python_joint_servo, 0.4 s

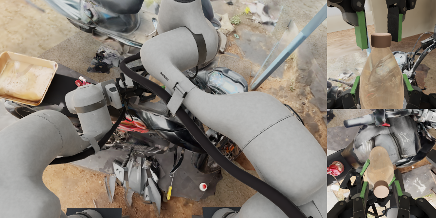R joints 51 0 -25 -98 4 105 64, 524 -18 1240, 8 11 -99, -59 -80 -14, 50. L joints -43 -2 31 -138 -112 115 149, 530 -9 1164, 34 -94 -5, -94 -33 -10, 72. Camera 72 1 1928, 40 -3 -92, -1 -100 2
right.servo_j([0.898, 0.004, -0.428, -1.705, 0.064, 1.834, 1.122])
right.gripper.move(0.050)
left.servo_j([-0.753, -0.033, 0.546, -2.413, -1.949, 1.999, 2.595])
left.gripper.move(0.072)

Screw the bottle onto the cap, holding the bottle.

right.servo_j([0.895, 0.003, -0.429, -1.647, 0.064, 1.773, 1.121])
left.servo_j([-0.753, -0.040, 0.542, -2.417, -1.939, 2.019, 2.581])
left.gripper.move(0.090)
